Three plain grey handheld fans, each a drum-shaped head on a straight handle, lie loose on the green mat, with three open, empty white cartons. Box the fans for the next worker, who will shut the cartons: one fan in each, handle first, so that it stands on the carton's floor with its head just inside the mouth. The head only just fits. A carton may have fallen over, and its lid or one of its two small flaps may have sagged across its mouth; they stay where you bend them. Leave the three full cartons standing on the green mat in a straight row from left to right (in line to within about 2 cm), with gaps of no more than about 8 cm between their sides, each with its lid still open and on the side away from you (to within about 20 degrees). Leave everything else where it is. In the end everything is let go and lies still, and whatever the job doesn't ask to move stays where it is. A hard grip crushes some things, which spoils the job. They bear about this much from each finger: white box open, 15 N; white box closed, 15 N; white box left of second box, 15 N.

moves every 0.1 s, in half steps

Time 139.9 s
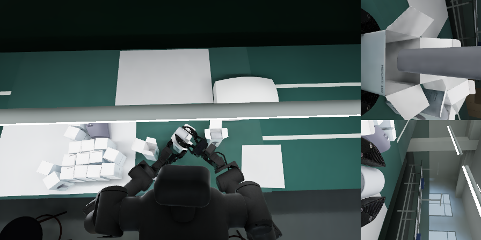C569 R493760335426498567567501574050e577748216 L498816334560542568575500434068e407750236

R500596500
R500588500
R500576502496502499490
R498556502e503508523
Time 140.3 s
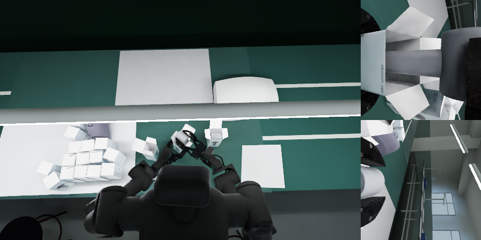C569 R494776336426499568568503574050e573750219 L498816334560542568575500434068e407750236

R498548500e509506525
R498542498
R500540500
R498538500
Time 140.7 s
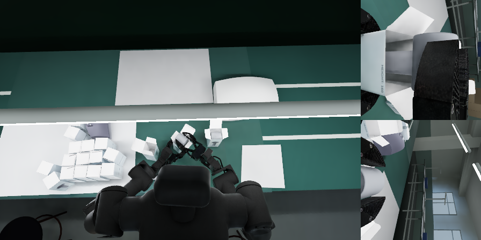C569 R494784336426500568568503574050e573752223 L498816334560542568575500434068e407750236

R498540500
R498538500e505506525
R500536500e508504527
R500528498
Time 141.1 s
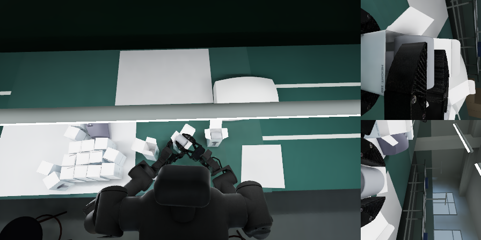C569 R493791336426500568567503574050e573753226 L498816334560542568575500434068e407750236

R498520498
R498508500
hold
hold
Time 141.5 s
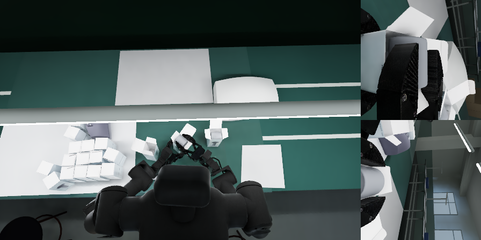C569 R493793336426500568568503574050e572753227 L498816334560542568575500434068e407750236

hold
R500502500500498500514
R500500500500498500506
hold
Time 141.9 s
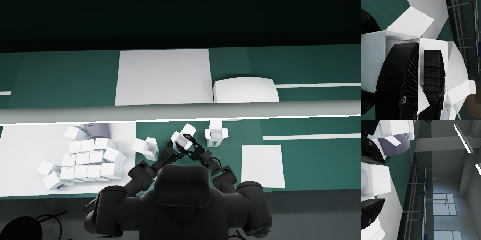C569 R493792336426499567567503574056e572753228 L498816334560542568575500434068e407750236

hold
R502504498
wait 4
R507490495
R513478492
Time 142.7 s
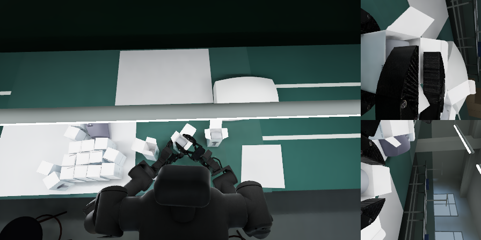C569 R494792335425500567567503574055e574752226 L498816334560542568575500434068e407750236

R536466489
R556460488
R591462486500502500500 L509480507500492500500
R617464488500502502500 L520462515500484500500
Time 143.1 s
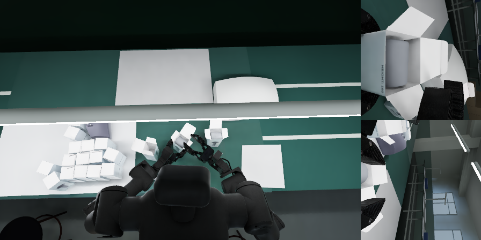C569 R508784332426499567567505574055e584747221 L499814335557543571578500437068e410751235

R634466492502504500500 L543462528500462498500
R638466493 L553474540500442498500
R638464493 L564492531499436496500
R640462493 L557510524498434498500
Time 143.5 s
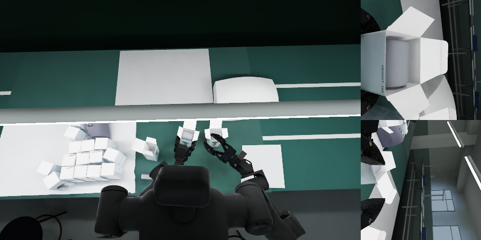C569 R536777331427498568568505573055e598737218 L508809344522541589597500476068e432757233

R632462492e545452484 L547524511496452499500
R628464492e535458483 L538532501496468499500
R610470491 L514534502498482500500e513504564
R594474491501500496500 L514526504502496502500
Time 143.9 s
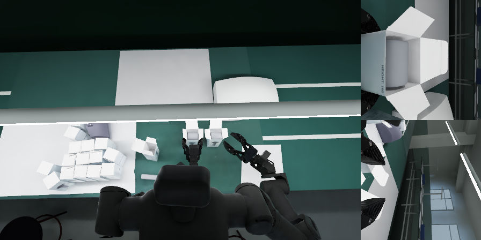C569 R560770328427498568568505573055e606728215 L514814345503543590600499498068e447757240

R566482489 L504516503
R552488491501498496500 L504506501
R525494493 Le485500522
R510498501 Le485500520
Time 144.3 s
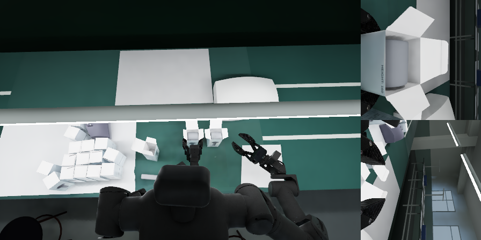C569 R568768327426500567567504574055e609724215 L514816345502543590600499499068e447758243

hold
hold
L498504498
hold
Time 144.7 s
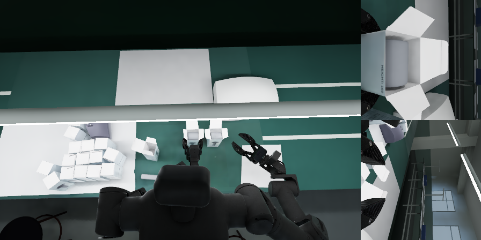C569 R568768327426500567567504574055e609724215 L514816345502543590600499498068e446758244

hold
hold
hold
hold
hold
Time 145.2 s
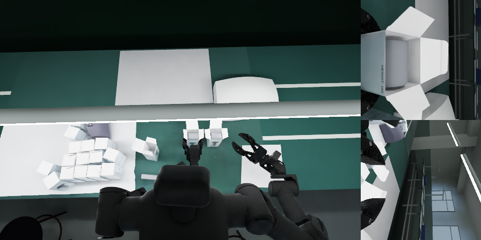C569 R568767327426500567567503574055e609724216 L514816345502543590600500498068e446758244

L500500500500500500525
L500500500500500500525
L500500500500500500519
L500500500500502500508e490500513
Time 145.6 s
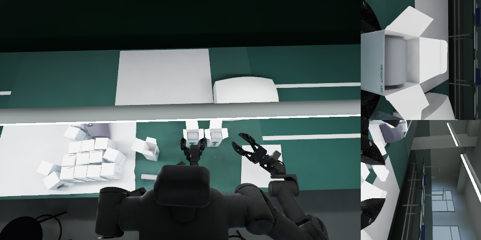C569 R568767327426500567567503574055e609724216 L514816345502543590600499498092e446758244

Le490500513
hold
hold
hold
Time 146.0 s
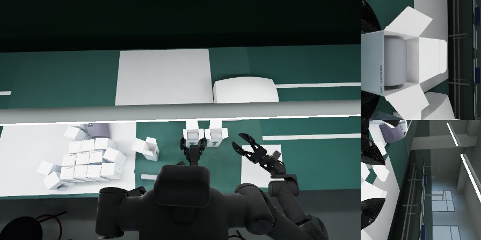C569 R568767327426500567567503574055e609724216 L514815345503542591600500497093e445758246

hold
hold
hold
hold
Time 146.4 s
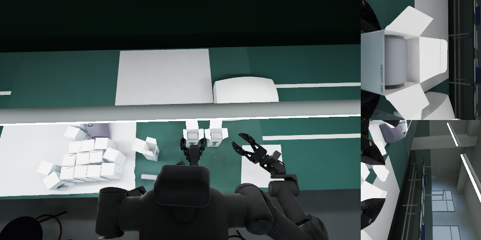C569 R568767327426500567567503574055e609724216 L514816345503542591600499497093e444758245

hold
L499494482
L499488464
L499480433
L497472417
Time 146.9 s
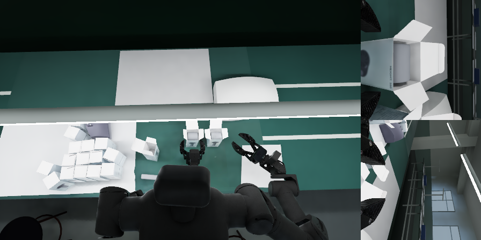C569 R568767327426500567567503574055e609724216 L513811337502542591600500498093e438757241

L488474410491524509500e407494475
L480476408482544516500e368484494
L462478426481560524500
L460482436478570527500
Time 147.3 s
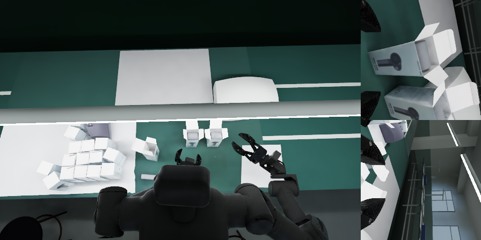C569 R568767327426500567567503574055e609724216 L508809318525556578592510463093e415753241

L445492448479570533500
L444496450479568535500e405446559
L438504449479566537500e431448561
L434506450480564540500
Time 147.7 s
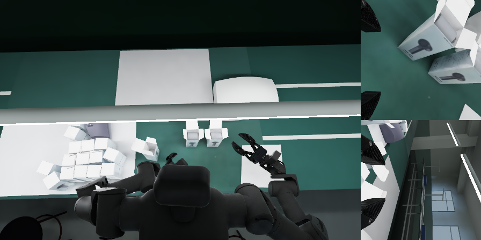C569 R568767327426500567567503574055e609724216 L496811305540578548557520420093e396743254

L434512448480562542500
L436518441476560543500
L439522443476554545500
L445524446478550543500
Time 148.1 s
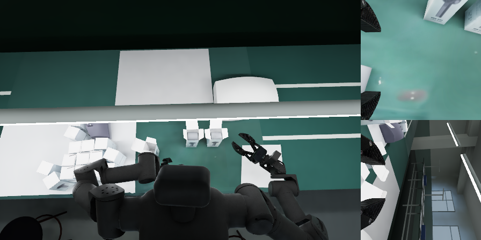C569 R568767327426500567567503574055e609724216 L482816291526595516513513402093e396736271

L462526452479540535500
L465530461481532532500
L479532475487522522500
L487534490492512515500
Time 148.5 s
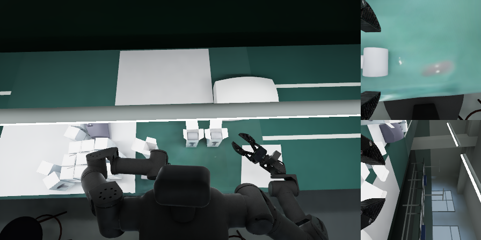C569 R568767327426500567567503574055e609724216 L477822283509600500492501400093e404734284

L495520495497504508500
L498506498e506492515
Le502490512
L501500506
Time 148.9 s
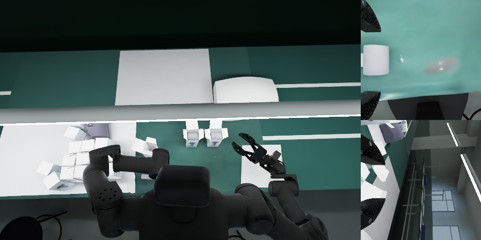C569 R568767327426500567567503574055e609724216 L476824282507600499491500400093e406733287

hold
hold
hold
hold
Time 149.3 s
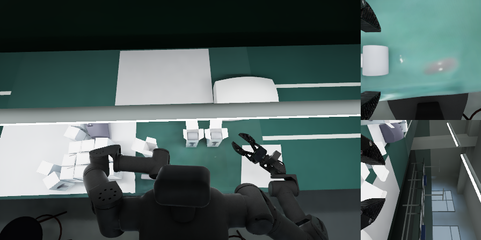C569 R568767327426500567567503574055e609724216 L476824283507600499490500400093e407733287

hold
hold
L500516502500500500486
L500532502500500500486
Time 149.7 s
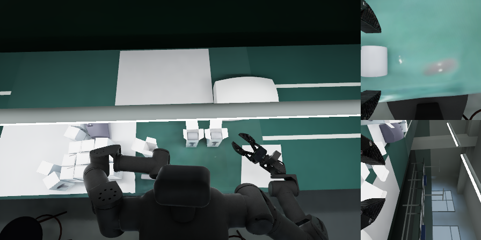C569 R568767327426500567567503574055e609724216 L477826283507600500491500400088e407733287

L500544500500500500489
L500550500500500500495e512494514
L498546498e512494516
L495540503
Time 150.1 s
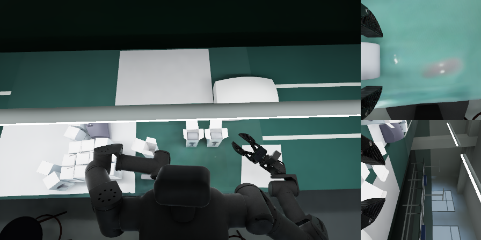C569 R568767327426500567567503574055e609724216 L477835283508600500491500400080e409733289

L498532502
L498524498
L500514498
L501506496
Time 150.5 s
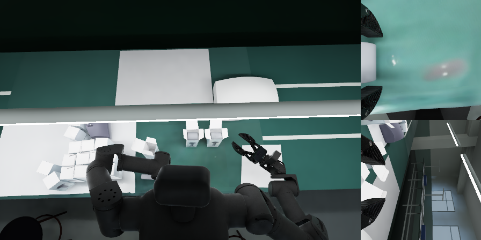C569 R568767327426500567567503574055e609724216 L477839283507600500491501400080e410733289

hold
hold
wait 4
L500498500500500500465
L500498500500500500465
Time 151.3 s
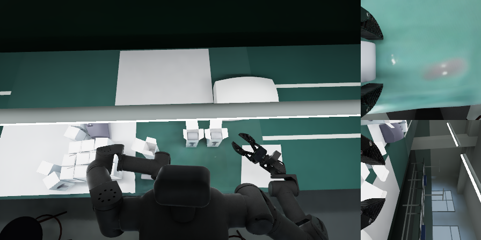C569 R568767327426500567567503574055e609724216 L477839283507600500491500400066e410733289

L500498500500500500473
L498500500500500500486
L498500500500500500486
L500500502500500500486
R500500500500500500534 L506474503501496496490
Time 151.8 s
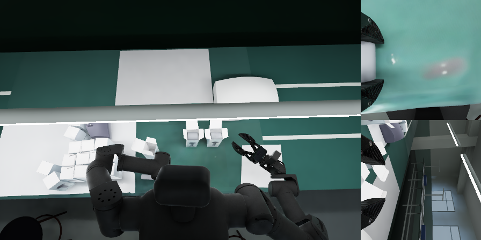C569 R568767327426500567567503574059e609724216 L477839283508600499491500400060e409733288

R500500500500500500534 L513448506503492492490
R500500500500500500526 L532420519509478479490
R500500500500500500510 L545402524513464467490
L548396533518452460490
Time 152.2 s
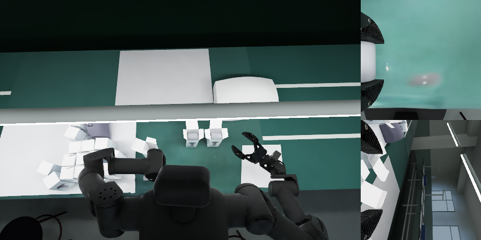C569 R568767327426500567567503574089e609724215 L484822287523597510511508401060e400733280

L549396539520446454490
R477508491 L543400542521444452490e435494416
R452516483 L536404547522442455490
R417528470494496497500 L527406550524442457490
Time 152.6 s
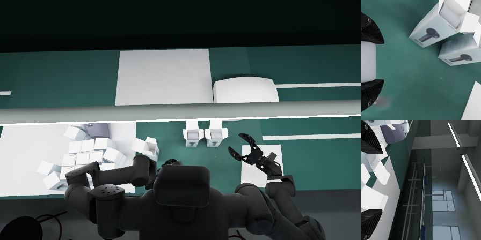C569 R562770325426501567567502574089e607726214 L492801298543580541554514417060e388733264

R398536466493492495500 L521408553524442457490
R380544463491488495500 L510408556526444459490
R374550464491486493500e466528485 L504410559528444461490
R371548468491484493500e463534491 L491408563531446466490e521532438
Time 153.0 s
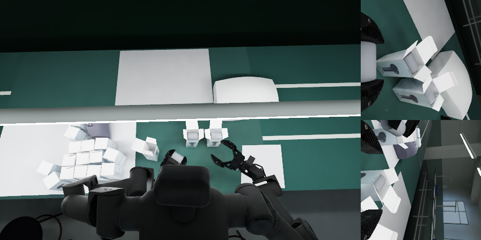C569 R538781318421511560560503580089e603729212 L494780312539555574586508450060e386735252

R374546474491486493500 L485406567533450468490e530536444
R372546478493484491500 L462406567532458472490
R370548480493480489500 L446406567536464477490
R370550488494478487500 L423408560537474483490
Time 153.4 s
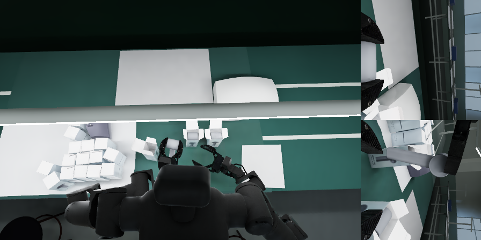C569 R512792313415522548550503586089e596737215 L485760326522526594597499478060e387737244

R372548492494478487500 L409414548536486487490
R369546500494476487500e443556547 L395422530533496495490e427416476
R366544506496474485500e434558555 L393434513527504498490e420394477
R374538517498476486500 L403452499518506500490
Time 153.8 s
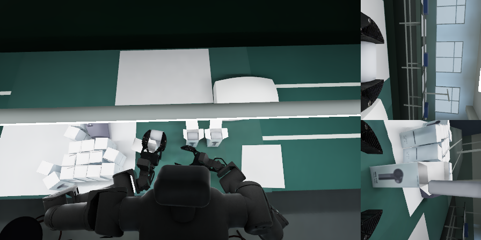C569 R486803313412534532535502594089e585748225 L464745331521505598598498479060e374721241

R382536522498476486500 L415464490514506502490
R400530524500480488500 L437482485506504501490
R416520527501486490500 L456496486
R439516520499492494500 L479500493
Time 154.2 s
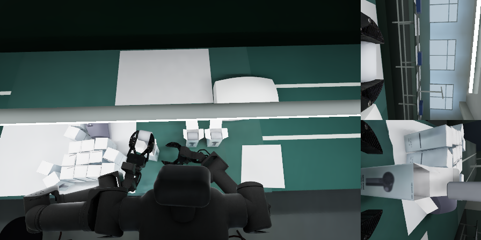C569 R467810318412541521524500597089e574754238 L453741329523501597597499477060e367706242

R452512513498494498500 L494500497
R477510505
R492502501
hold
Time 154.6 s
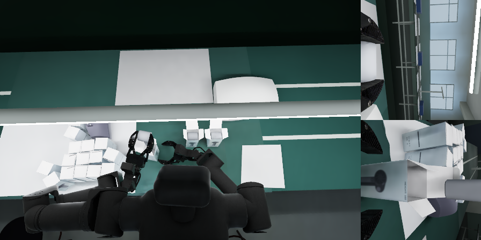C569 R463811319412542520522500598089e569756242 L452741328523501597597500477060e367705242

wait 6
R485508504
R469514508
R454516510
R450518513
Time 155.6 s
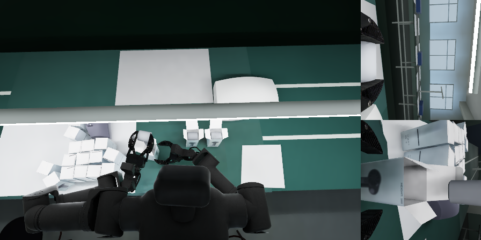C569 R456814320412543519521500598089e565756245 L452741328523501597597499477060e367705242

R454516512e481500538
R460512511e488498541
R471512506
R475508505
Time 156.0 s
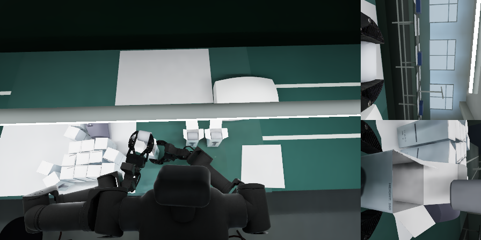C569 R449817322412543519521500598089e561756251 L452741328523501597597499477060e367705242

R487504504
R495500503e505498511
Re509498507
hold
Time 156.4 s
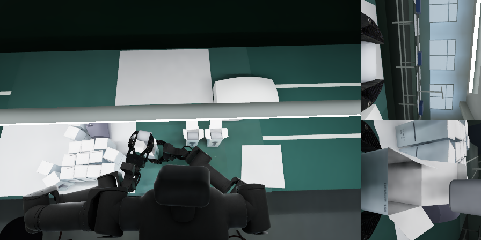C569 R447817322411542519521500598089e560756253 L452741328523501597597499477060e367705242

hold
hold
R502500500500502500495
R502500500500502500495
R500500500500500500490
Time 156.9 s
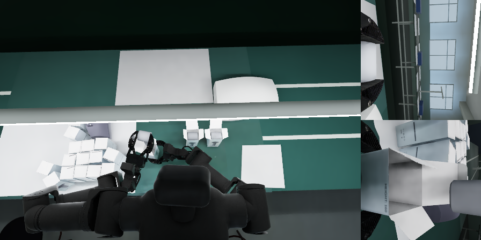C569 R448817322412542520522500598085e560756253 L452741328523501597597499477060e367705242

R500500502500500500490e509498509
R500500500500500500490e509498509
R500500498502498498490
R500500500500500500490
